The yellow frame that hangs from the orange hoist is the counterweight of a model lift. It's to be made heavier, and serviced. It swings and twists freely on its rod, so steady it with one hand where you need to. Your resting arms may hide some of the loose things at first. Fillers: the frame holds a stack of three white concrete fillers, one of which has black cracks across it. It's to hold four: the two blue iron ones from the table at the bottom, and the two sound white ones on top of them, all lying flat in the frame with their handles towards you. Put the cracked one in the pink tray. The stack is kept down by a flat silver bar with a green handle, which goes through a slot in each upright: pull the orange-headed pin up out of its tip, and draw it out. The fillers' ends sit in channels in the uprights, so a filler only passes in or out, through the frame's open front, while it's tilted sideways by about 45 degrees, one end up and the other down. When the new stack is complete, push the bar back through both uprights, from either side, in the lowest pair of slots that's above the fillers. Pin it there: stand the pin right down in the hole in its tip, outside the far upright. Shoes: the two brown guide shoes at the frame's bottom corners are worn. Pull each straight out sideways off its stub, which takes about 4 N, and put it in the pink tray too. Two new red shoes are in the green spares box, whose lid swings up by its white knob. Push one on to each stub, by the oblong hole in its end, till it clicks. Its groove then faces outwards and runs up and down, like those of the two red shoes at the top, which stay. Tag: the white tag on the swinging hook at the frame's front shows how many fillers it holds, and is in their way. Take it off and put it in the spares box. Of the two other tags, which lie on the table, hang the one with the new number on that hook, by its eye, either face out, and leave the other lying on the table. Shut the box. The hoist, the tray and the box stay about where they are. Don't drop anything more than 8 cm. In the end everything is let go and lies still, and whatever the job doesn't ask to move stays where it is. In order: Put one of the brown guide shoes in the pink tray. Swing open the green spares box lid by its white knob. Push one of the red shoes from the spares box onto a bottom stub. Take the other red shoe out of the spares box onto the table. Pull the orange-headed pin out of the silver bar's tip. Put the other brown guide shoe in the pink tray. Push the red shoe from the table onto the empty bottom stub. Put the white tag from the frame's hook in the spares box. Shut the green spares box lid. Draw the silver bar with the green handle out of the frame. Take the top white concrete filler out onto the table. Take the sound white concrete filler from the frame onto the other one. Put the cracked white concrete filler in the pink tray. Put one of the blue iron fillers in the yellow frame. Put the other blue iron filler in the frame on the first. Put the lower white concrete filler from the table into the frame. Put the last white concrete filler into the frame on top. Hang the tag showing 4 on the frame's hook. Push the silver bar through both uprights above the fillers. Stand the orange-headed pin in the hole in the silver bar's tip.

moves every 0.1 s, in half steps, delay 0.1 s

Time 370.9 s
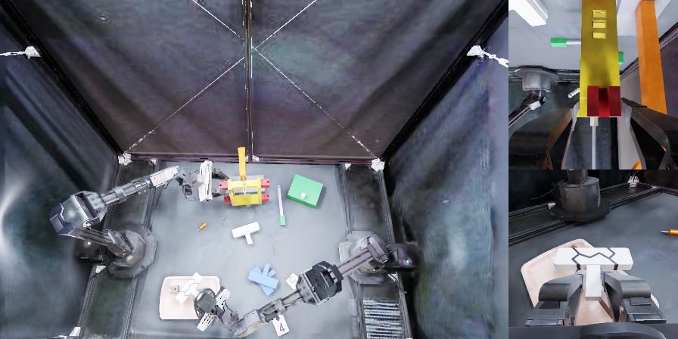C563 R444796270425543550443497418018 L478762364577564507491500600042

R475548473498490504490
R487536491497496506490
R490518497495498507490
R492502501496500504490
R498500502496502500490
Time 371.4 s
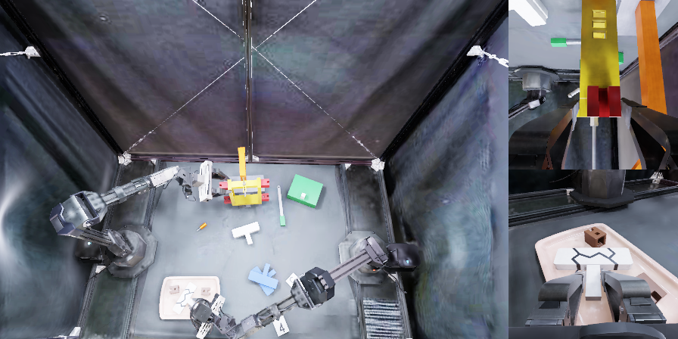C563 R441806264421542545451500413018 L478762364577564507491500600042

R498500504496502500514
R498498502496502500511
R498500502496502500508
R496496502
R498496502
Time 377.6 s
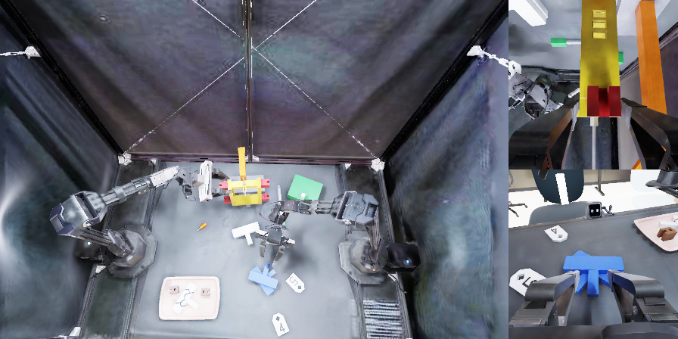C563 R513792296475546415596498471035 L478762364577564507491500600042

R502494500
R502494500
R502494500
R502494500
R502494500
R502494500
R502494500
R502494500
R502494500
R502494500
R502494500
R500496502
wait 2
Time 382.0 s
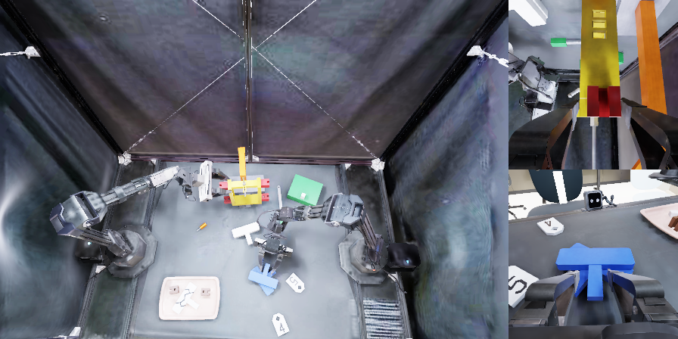C563 R512803291474544414595497469028 L478762364577564507491500600042

R500500500500500500479
R500500500500500500482
R500500500500500500482
R500500500500500500482
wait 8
R500478500
R500454500
R491442505503514494490
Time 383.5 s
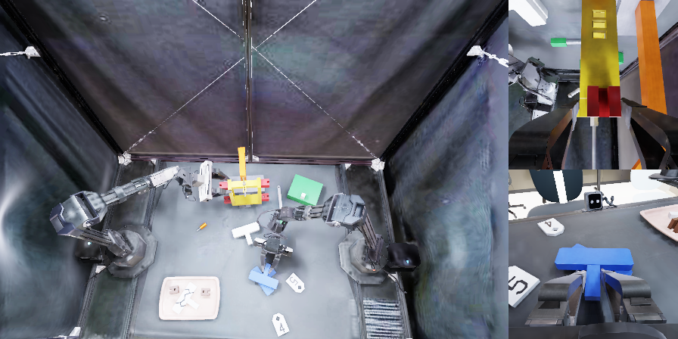C563 R512800291474545414595497470018 L478762364577564507491500600042

R481444510505526487490
R470462520507548477490
R465478524509564471490
R461488527509572471490
R461494527507574473490
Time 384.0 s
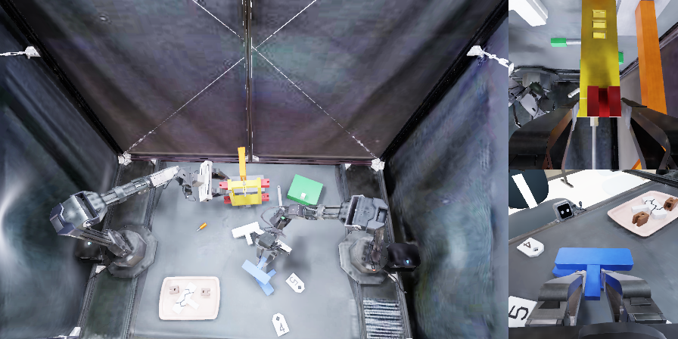C563 R506791296456554429579487441018 L478762364577564507491500600042

R463498530505576477490
R464500534506576479490
R466500538504576483490
R470500540503578488490
R475502543503580492490
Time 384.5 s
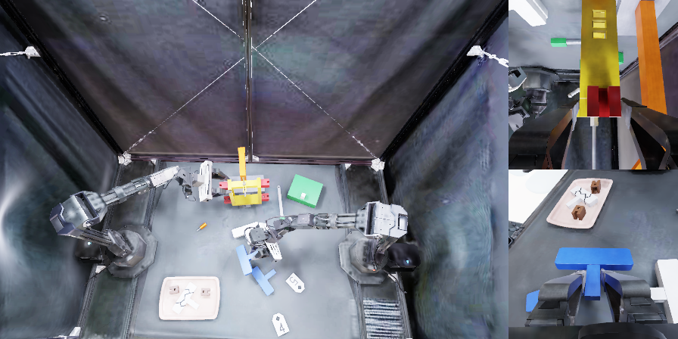C563 R496789304433566465529480406018 L478762364577564507491500600042

R479500545504580496490
R485502544502578500490
R489502548502578504490
R491500547499578510490
R491498547502576516490
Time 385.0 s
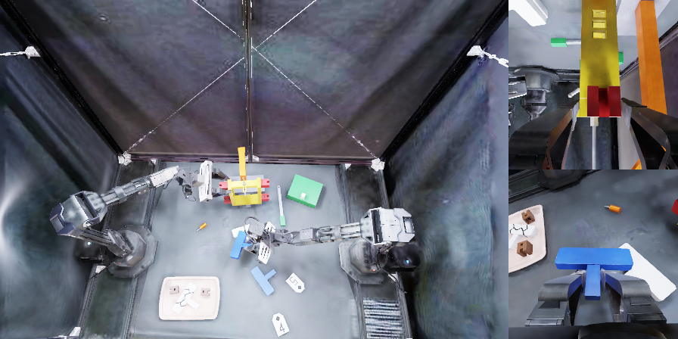C563 R491788314426566510468478408018 L478762364577564507491500600042

R493502545502574520490
R495504543501574522490
R497502541499570528490
R501502542499570530490
R505500542502568534490
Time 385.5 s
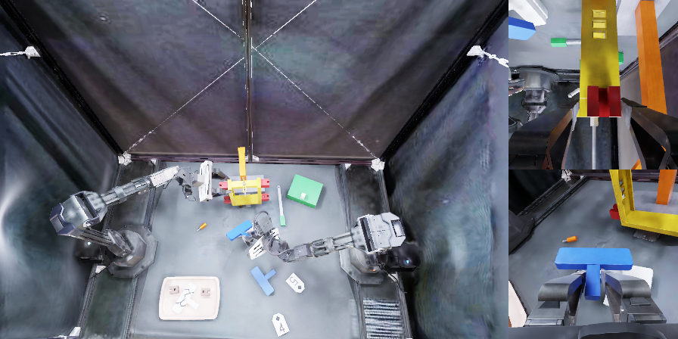C563 R491786325433554550427463442018 L478762364577564507491500600042

R507498540502566536490
R507496540503564542490
R509498539503562544490
R509496543507554542490
R507496545508544535490
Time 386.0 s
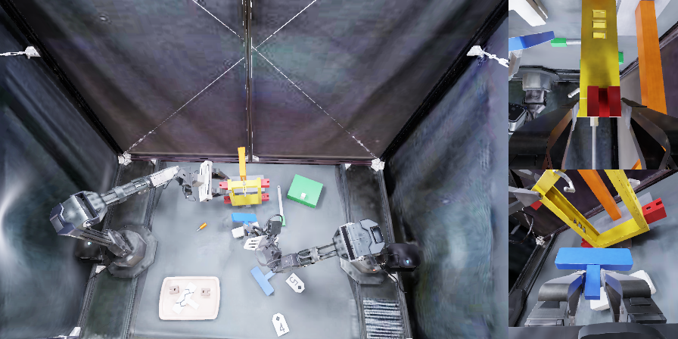C563 R493784336454536581426434488018 L478762364577564507491500600042

R503500548508526519490
R500502552507512505490
R500504538506504499490
R498504518506500499490
R496504502506498497490
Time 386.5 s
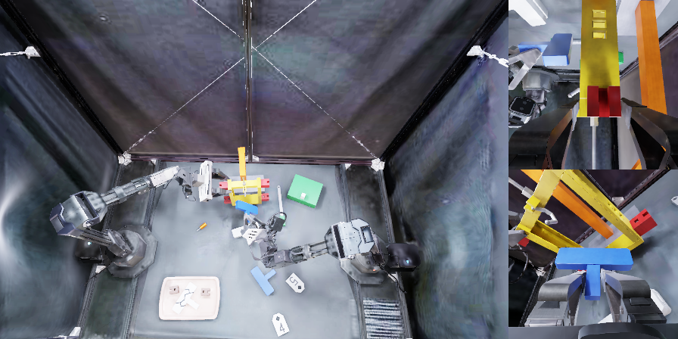C563 R494784344462531587432427497018 L478762364577564507491500600042

R496506498506496495490
R496506498506498497490
R498504498506498497490
R498506498506498497490
R498506498506498495490
R498506498506498495490
R498504500506498497490
R498506498506498497490
R498506498506498495490
R498506498506498495490
R498506498506498497490
R498506498506498497490
R498506498506498495490
R498506498506498495490
R498506500506498495490
R498506500506498495490
R498506500506498495490
R498506500506498495490
R500504500506498495490
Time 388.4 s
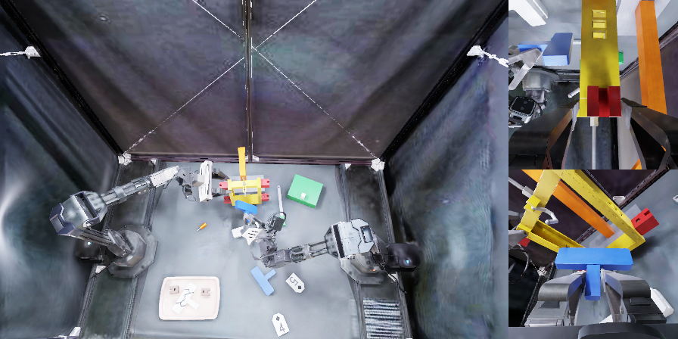C563 R493784344461531587432427496018 L478762364577564507491500600042

R500504500506498497490
hold
hold
hold
hold
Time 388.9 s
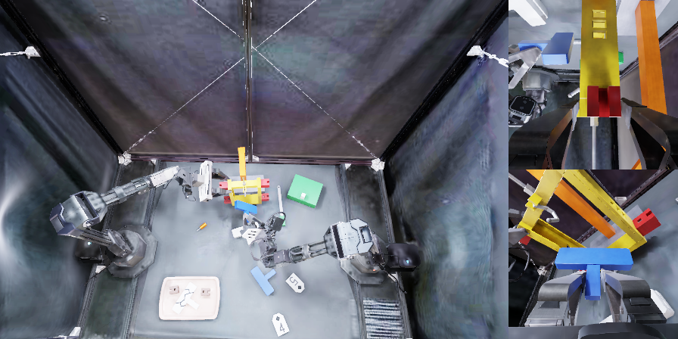C563 R493784344460530587432427494018 L478762364577564507491500600042

hold
hold
R502502498
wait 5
R500502500
R502502502502502498490
R502502516504504500490
R501500530506504503490
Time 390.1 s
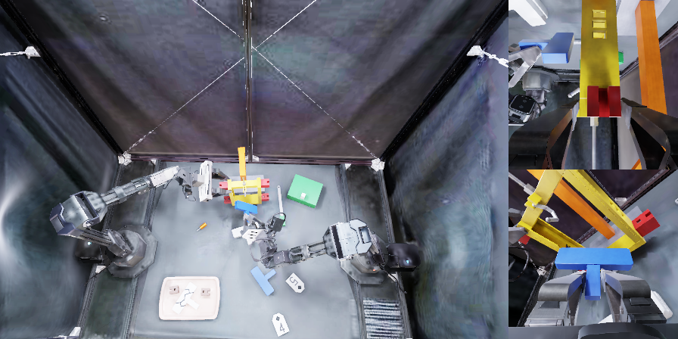C563 R493785344461529587431428493018 L478762364577564507491500600042

R497498543505502506490
R498502553
R498504553
R498504551
R498500534
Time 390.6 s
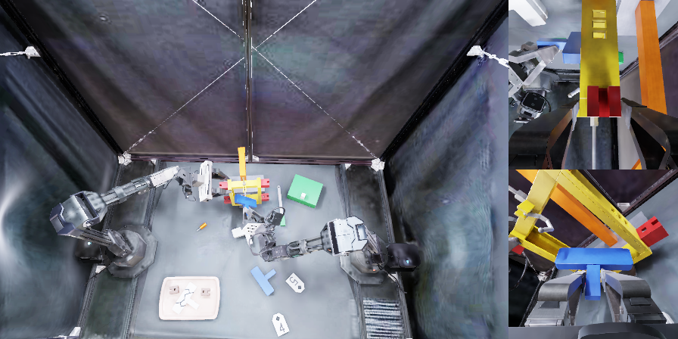C563 R493785351461526588432427491018 L478762364577564507491500600042

R498500532
R497500530
R499500526
R500494520
R497490512498502502490
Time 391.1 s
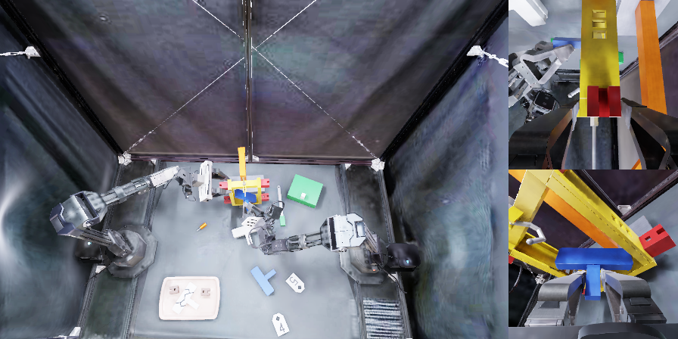C563 R493785357461526588432427492018 L478762364577564507491500600042

R497490508
R499490506
R501494506
R501496506498502500490
R501498506497502494490
R501500506499502490490
R499498506499502490490
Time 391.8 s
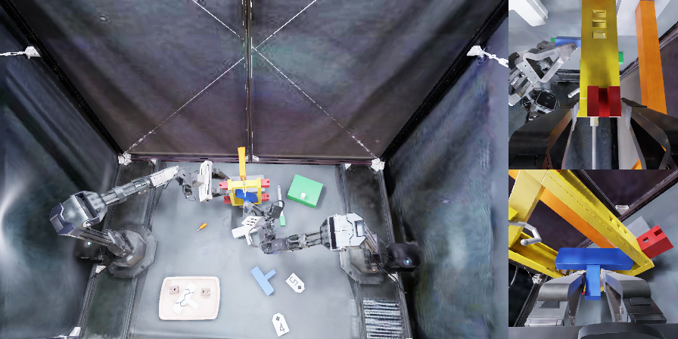C563 R493787357462528588429430492018 L478762364577564507491500600042

R494496505499502492490
R494496503499502492490
R494498503501500490490
R494500501501500490490
R494500501499500490490
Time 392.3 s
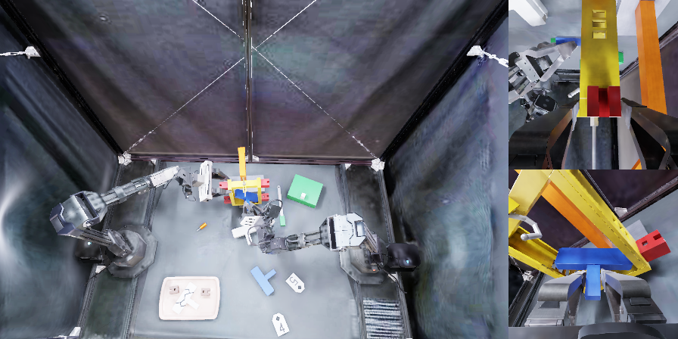C563 R493787357465531588424436492018 L478762364577564507491500600042

R494498499499502490490
R496498498501502490490
R494498499501500490490
R496498498501500490490
R496498498501502490490
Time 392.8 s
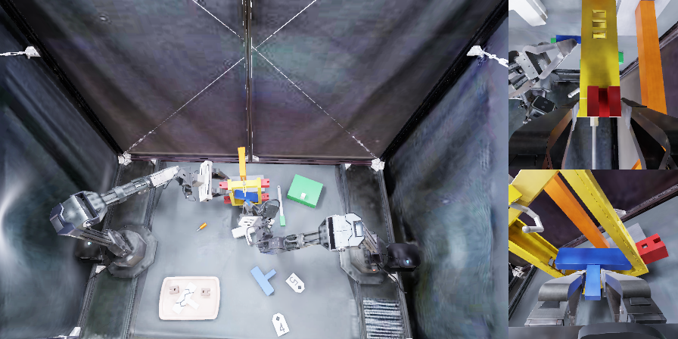C563 R493788357468533589418443491018 L478762364577564507491500600042

R496500496501502490490
R496498496501502490490
R496498496499500490490
R496498496
R496496496
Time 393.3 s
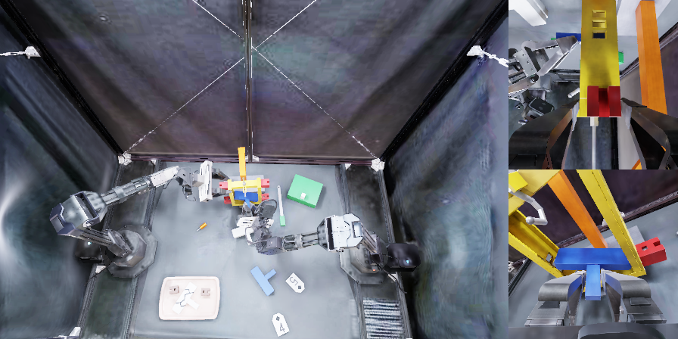C563 R493788357471535589414450491018 L478762363577564507491501600042

R496496496
R496496496
R496496496
R496496496
R496496496
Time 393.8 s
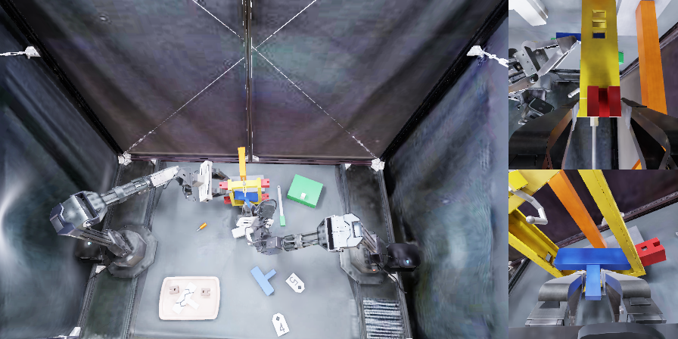C563 R493788357471535589413451491018 L478762363577564507491501600042

R496496496
R496496496
R496498496
R496496496
R496496496
R496496496
R496496496
R498498496
hold
hold
R498496498
hold
hold
R498498496
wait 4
R498500498502500496490
R498502498501500492490
R498504498501500490490
R498508496501498488490
R498508496501498488490
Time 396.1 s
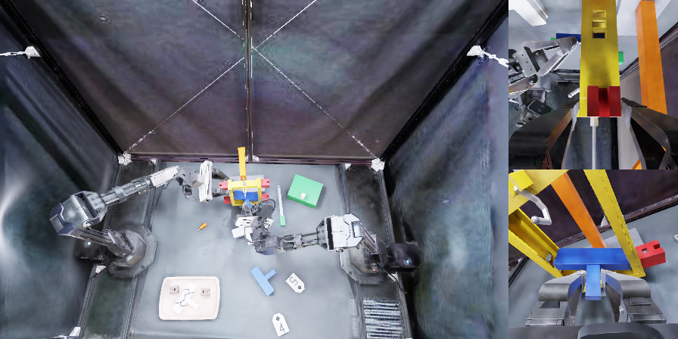C563 R493788357474536589411456492018 L478762363577564507491501600042

R498510496501500488490
R498512496501500488490
R498512496499498488490
R495512494499498488490
R495512494499498488490
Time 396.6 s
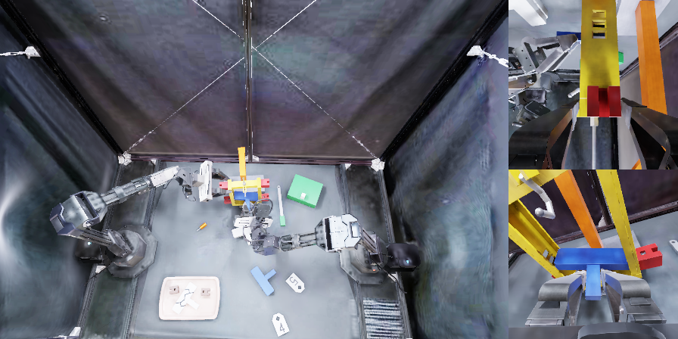C563 R493789357477538590407464492018 L478762363577564507491500600042

R495512494501498488490
R495512494501498488490
R495512494500498486490
R495510494499498488490
R495512494499498488490
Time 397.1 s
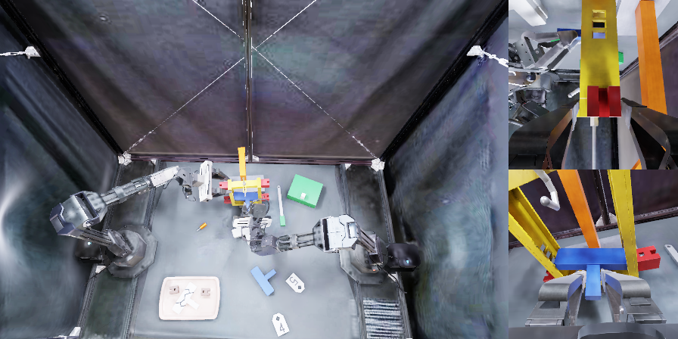C563 R493790358481539590404472492018 L478762364577564507491500600042

R495512494499498488490
R495512494499498488490
R495514494499498488490
R497514494501498488490
R497516494501498488490
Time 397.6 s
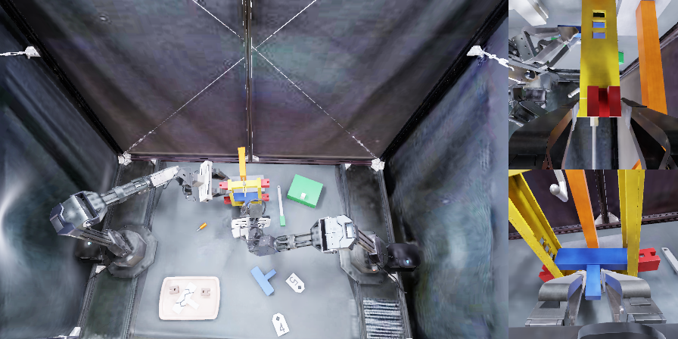C563 R492791357484540590402481491018 L478762363577564506491501600042

R497516494499500488490
R495514494499500488490
R495514494499498488490
R497514494501498488490
R497514494501498488490
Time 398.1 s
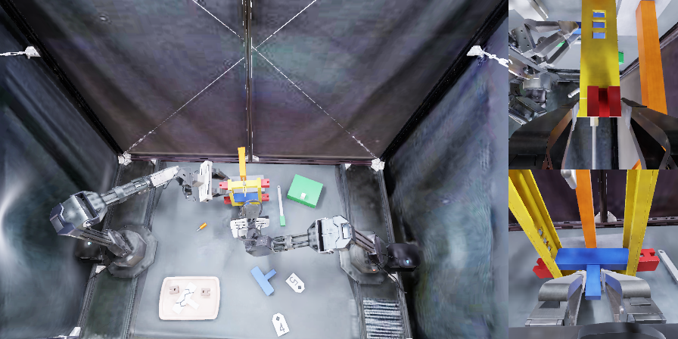C563 R492793357488541590401492491018 L478762363577564506491501600042

R497514492499498490490
R497514494499500488490
R497514494499500488490
R497516494499500490490
R497520494499498492490
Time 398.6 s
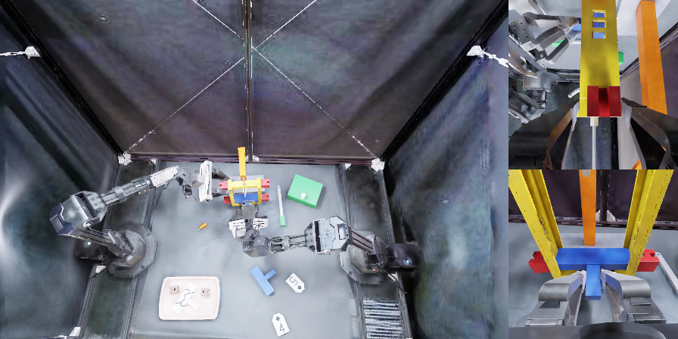C563 R492795357492541591400500491018 L478762363577564507491501600042

R498512500500498496490
R495502507500500502490
R495500507
R497500506
R496500504
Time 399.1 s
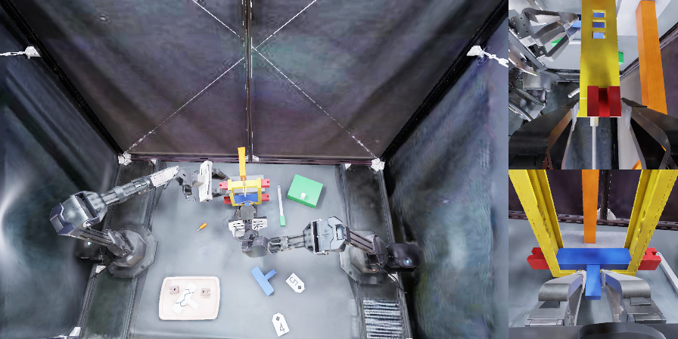C563 R492796357493542591400502491018 L478762363577564507491501600042

R499502506
R498502504
R498502504
R498502504
R498500504
R498500504
R498500504
R498500504
R500502504
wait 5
R500498502500500500517
R500498502500500500517
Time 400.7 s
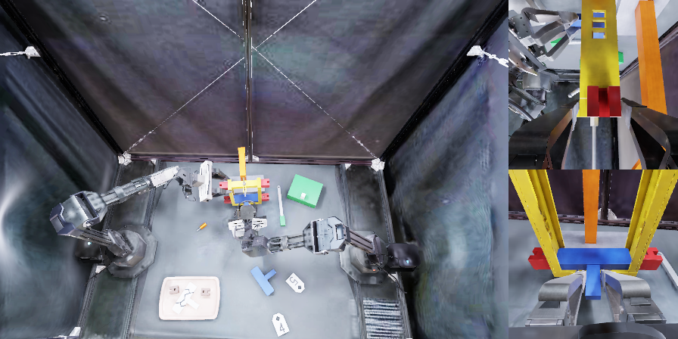C563 R491796358492542591400501491019 L478762364577564507491500600042

R500500502500500500513
hold
R504502502
R504502502
R504502502
R506492479
R507482459
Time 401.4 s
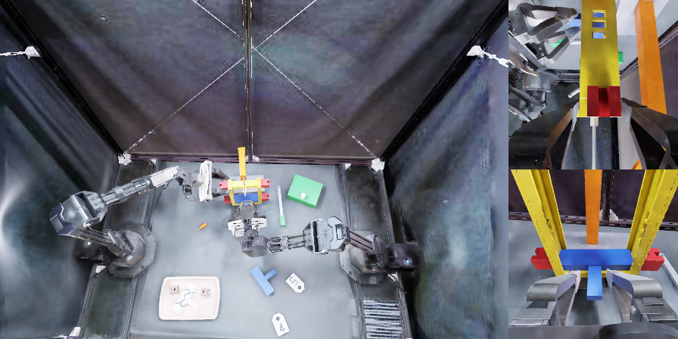C563 R491796358492541591400501491033 L478762364577564507491500600042

R508472431502486502505
R507464417506470503505
R509470416511448507500
R509480422513432507500
R512492430510422503500
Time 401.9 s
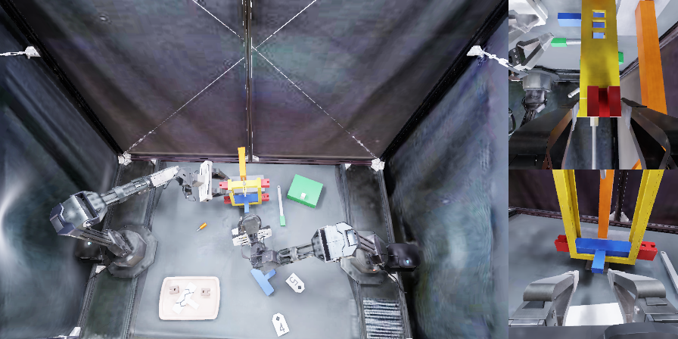C563 R492792343471537589405500469037 L478762364577564507491500600042

R513498436510420499500
R519506437508420497500
R523510435507420495500
R528512432505418491500
R535512436505420491500
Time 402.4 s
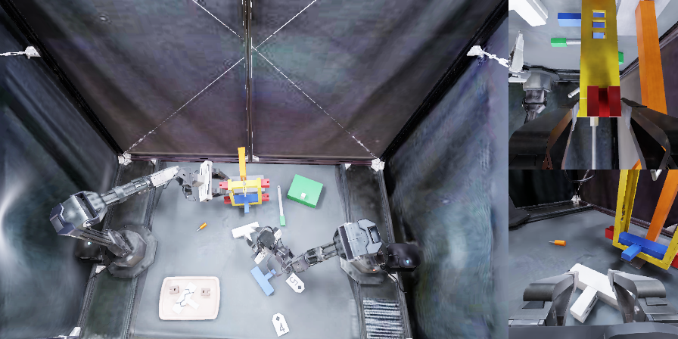C563 R494793326424532556441501419037 L478762363577564507491500600042

R543512435503424490500
R546512430501426490500
R550510428501428490500
R552512428501430490500
R558512427501430488500
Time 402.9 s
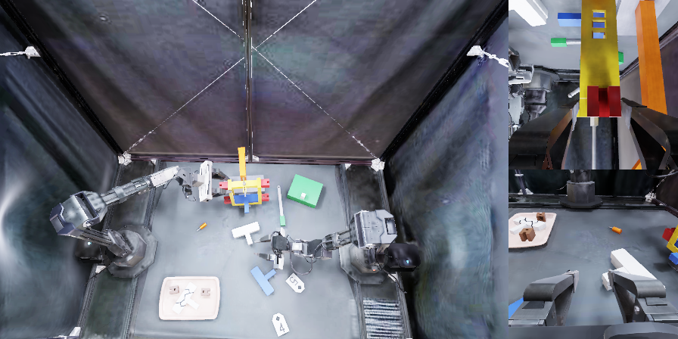C563 R501794311407537505496503400037 L478762363577564507491500600042

R562510426499430488500
R566508430499432488500
R569506432501432488500
R562506443501442490500
R549502456499452492500
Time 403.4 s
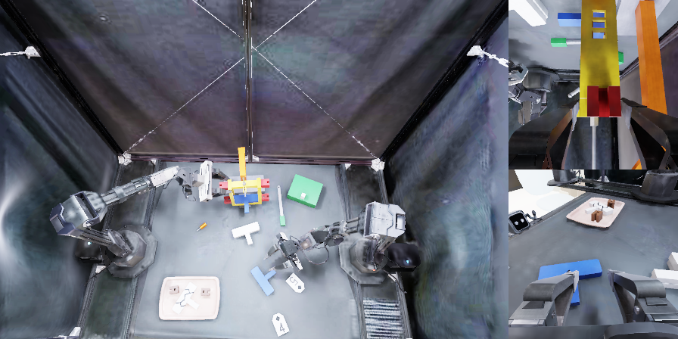C563 R514796295421544457547500412037 L478762363577564507491500600042

R528498477500474496500
R511496493498490500500
R502496502
R498496504
R498498504
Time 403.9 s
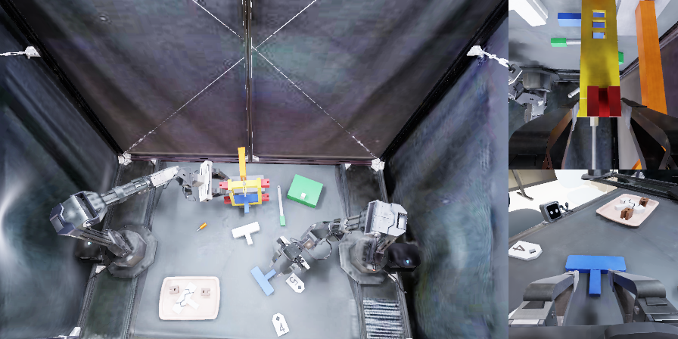C563 R519796290431546444563499422037 L478762363577564507491500600042

R498498504
R498498504
R498498504
R498498504
R497498506498506498500
R497498506498506498500
R498498504
R498498504
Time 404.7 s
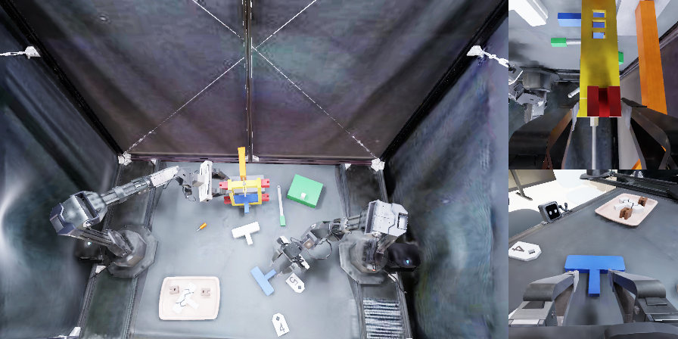C563 R519796291431546445562499421038 L478762363577564507491500600042

hold
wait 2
R500504500498502500500
R502510496496500498500
R497526488
R490540483
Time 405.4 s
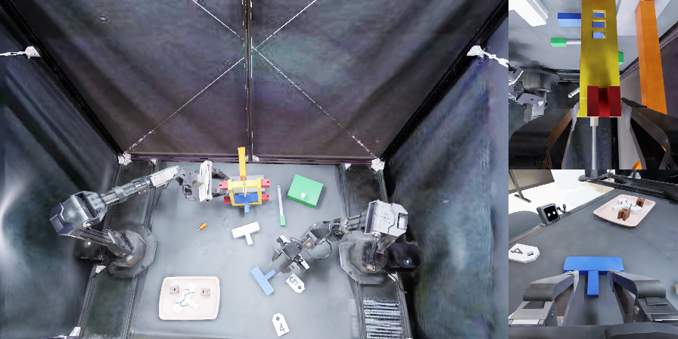C563 R519796291430546445561498421038 L478762363577564507491500600042

R483544478
R481540478
R486534481
R490530487
R495528493
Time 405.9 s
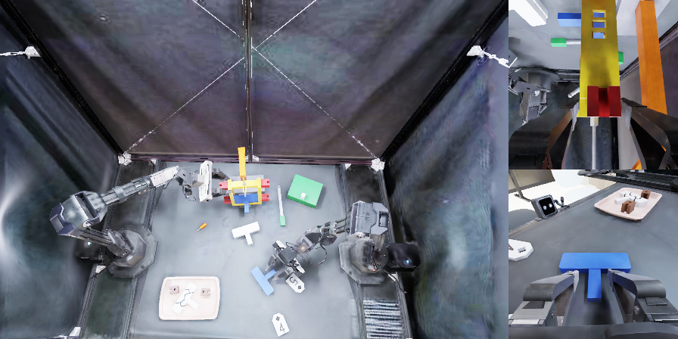C563 R515803288430546445561497421038 L478762363577564507491500600042

R499524494
R501520494
R503520494
R503516494
R502506498502500500500
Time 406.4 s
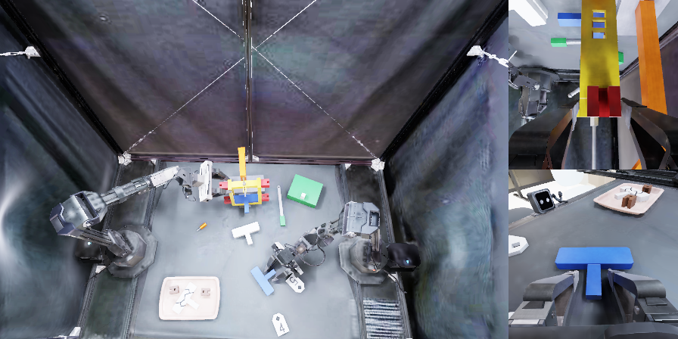C563 R515807288430546445561497421038 L478762363577564507491500600042

R498498502
hold
hold
hold
R500496498
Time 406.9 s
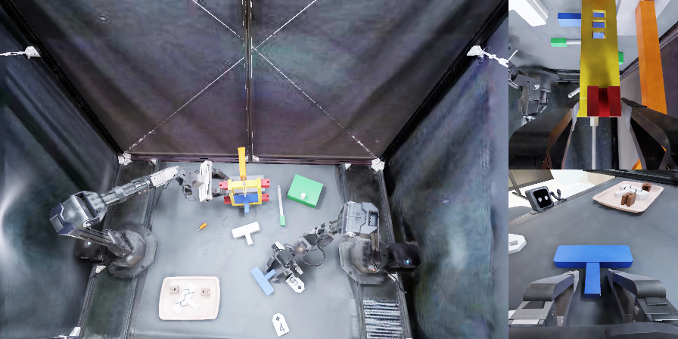C563 R515807288430546445561497420038 L478762363577564507491500600042

hold
hold
hold
R500498500500500502462
R500500498500498502462
R502500500500500500477
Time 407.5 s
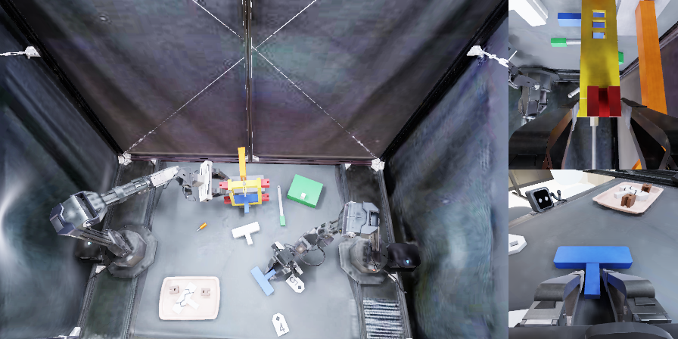C563 R514807288430546445561498421020 L478762363577564507491500600042

R500500500500500502483
R500500500500500500483
R500500500500500500483
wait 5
R500478500
R500456500
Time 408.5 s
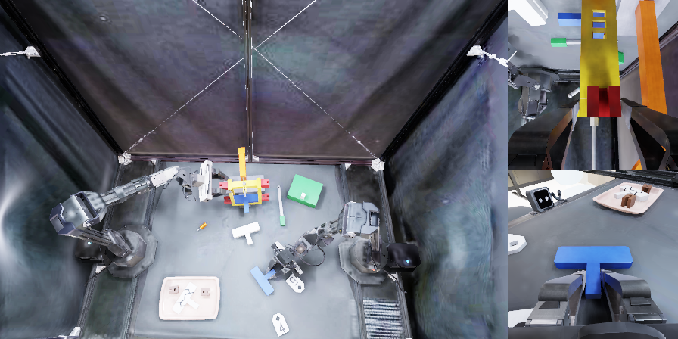C563 R514806288430546445561498421018 L478762363577564507491500600042

R489446513494518503490
R479448527490534503490
R471460542482554504490
R463470550478566504490
R461478561475572507490
